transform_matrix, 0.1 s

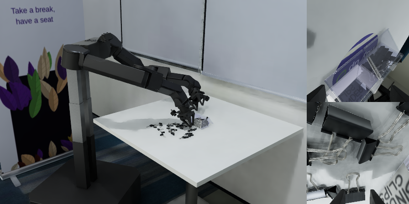R 601 38 26, 38 7 -92, 26 95 18, 22. L 598 263 58, 40 -72 -56, 62 -24 75, 60. Camera 987 -1670 802, -32 88 -34, 94 34 0
right matrix: -0.886 0.259 0.384 0.601 0.307 0.949 0.068 0.038 -0.346 0.178 -0.921 0.026; gripper: 0.022
left matrix: 0.677 0.616 0.402 0.598 0.648 -0.240 -0.723 0.263 -0.348 0.750 -0.562 0.058; gripper: 0.060

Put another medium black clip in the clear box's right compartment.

right matrix: -0.891 0.253 0.376 0.600 0.299 0.952 0.068 0.035 -0.341 0.173 -0.924 0.023
left matrix: 0.677 0.616 0.403 0.598 0.649 -0.240 -0.722 0.264 -0.348 0.750 -0.562 0.058; gripper: 0.061
